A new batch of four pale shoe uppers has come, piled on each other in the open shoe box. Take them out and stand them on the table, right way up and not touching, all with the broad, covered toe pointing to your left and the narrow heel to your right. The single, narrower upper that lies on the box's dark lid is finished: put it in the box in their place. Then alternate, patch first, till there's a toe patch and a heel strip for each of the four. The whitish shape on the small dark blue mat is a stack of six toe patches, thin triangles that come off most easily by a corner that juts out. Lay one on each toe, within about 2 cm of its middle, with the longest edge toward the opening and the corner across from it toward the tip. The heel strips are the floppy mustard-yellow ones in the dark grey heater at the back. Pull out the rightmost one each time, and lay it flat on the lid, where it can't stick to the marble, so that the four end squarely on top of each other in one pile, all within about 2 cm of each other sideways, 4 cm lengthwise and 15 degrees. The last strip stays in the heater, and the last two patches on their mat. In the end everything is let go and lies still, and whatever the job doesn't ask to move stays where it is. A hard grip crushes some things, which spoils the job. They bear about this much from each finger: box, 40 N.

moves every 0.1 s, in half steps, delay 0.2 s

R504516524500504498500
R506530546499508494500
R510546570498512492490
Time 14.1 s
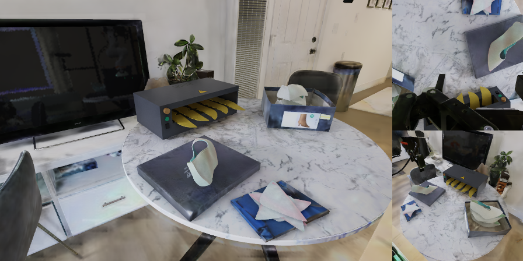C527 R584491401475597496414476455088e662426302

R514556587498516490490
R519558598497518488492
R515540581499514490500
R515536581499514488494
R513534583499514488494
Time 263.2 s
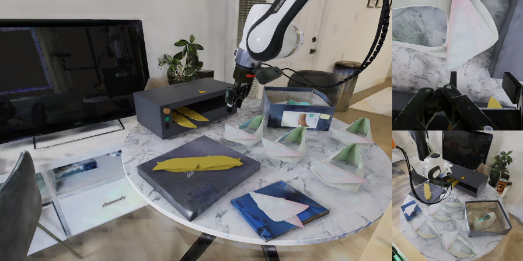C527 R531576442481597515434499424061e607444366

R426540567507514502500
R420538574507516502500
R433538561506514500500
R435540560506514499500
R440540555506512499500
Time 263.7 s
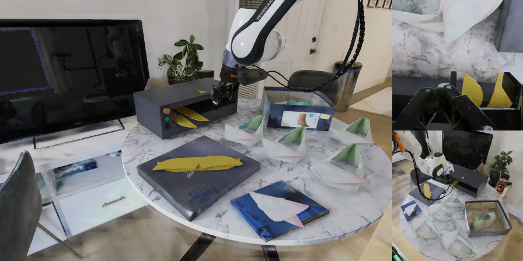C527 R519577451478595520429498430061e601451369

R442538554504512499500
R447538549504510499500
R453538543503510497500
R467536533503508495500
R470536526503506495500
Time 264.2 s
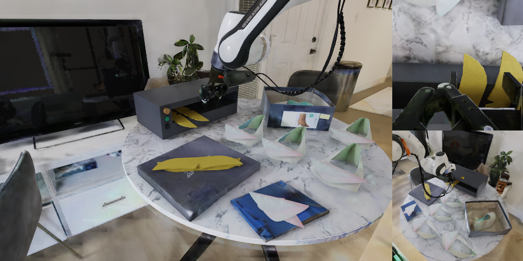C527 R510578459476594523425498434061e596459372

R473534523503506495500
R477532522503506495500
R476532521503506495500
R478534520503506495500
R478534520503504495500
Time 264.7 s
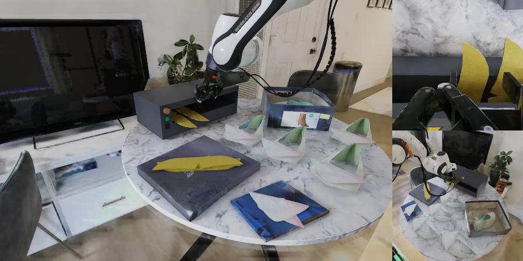C527 R506578462476594525423498437061e593463373

R482534517503504495500
R487534512503504495500
R490532509500502494500
R493532506500502494500
R493530506500502494500
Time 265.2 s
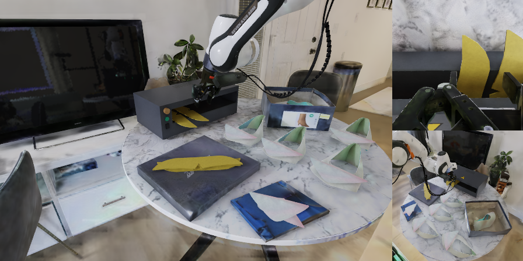C527 R504579464476594526422498437061e591466373

R495530505500502494500
R495528503
R495520503
R497510503
hold
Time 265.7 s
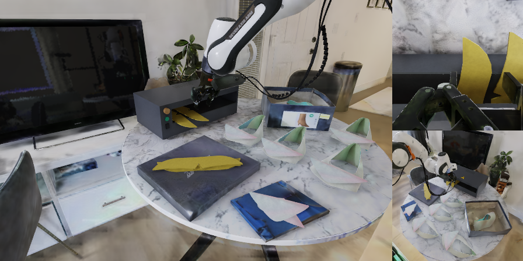C527 R503582464479594526422500438061e590468374

R502496501
R504494499
R503496497
R503496495
R503496495
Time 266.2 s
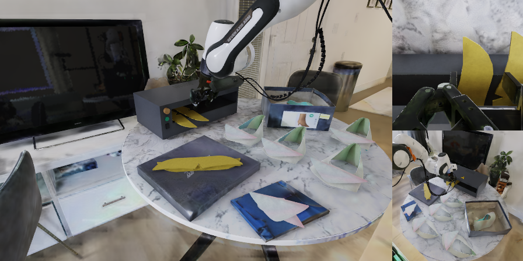C527 R503583465479594527421500438061e589470374

R503496495
R503496495
R503498495
R503498495
R503496495
R503496495
R503498495
R503498495
R503500495
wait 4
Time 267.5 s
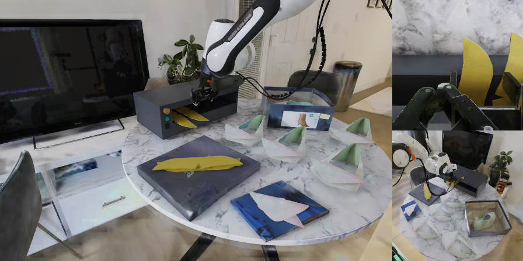C527 R503583465480594526421500438061e589469374

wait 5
R491520506
R484540508
R475568517
R469590524
R467584531
R467572533
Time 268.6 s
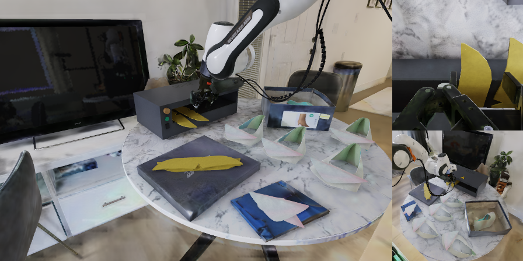C527 R503587464480595525422500438061e589472374

R471550530505502503500
R472534528505502505500
R475522525505502505500
R479516522
R482514519
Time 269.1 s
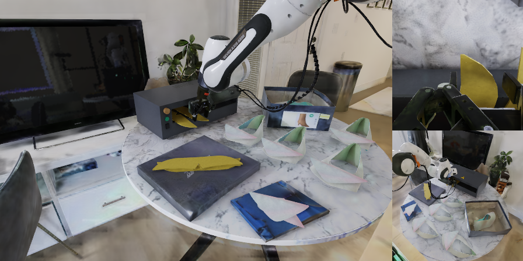C527 R501596466480595525421500438061e586480376

R484514519
R486514516
R486512516
R489510513
R494504510
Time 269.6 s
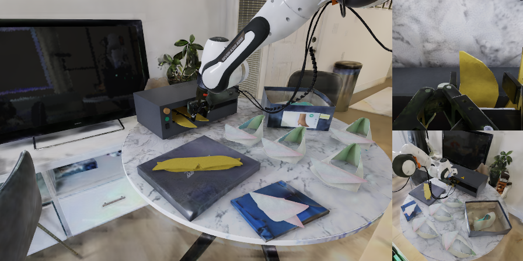C527 R500597467479594526421500439061e586482377

R497500505500500500460
R500496502500500498460
R504494499500500498460
R505496497500500498460
R505498497500500498460
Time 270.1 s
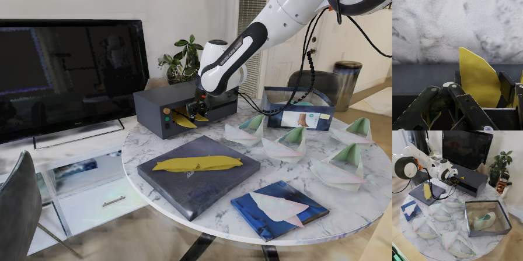C527 R498598469478594527421500439051e586485377

R505498495500500498460
R505498495
R505498495
R504498493
R504498493
R517478477
R528458464
R544418445
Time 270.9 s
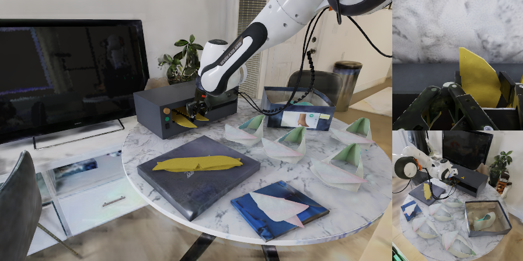C527 R498598469479594528421500439051e586482376

R553384433
R558358427
R559344425
R556340430498500500490
R555342434496500499490
